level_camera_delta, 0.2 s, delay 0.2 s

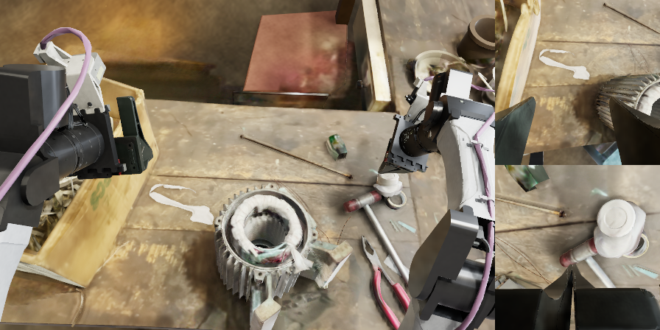R 297 730 399, -17 93 34, 93 26 -24, 0. L -176 528 309, 21 69 70, 97 -24 -6, 76. Camera 839, 2 88 48, 100 -2 0

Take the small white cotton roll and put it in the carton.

R511498510496495492524 L544500516510498485499
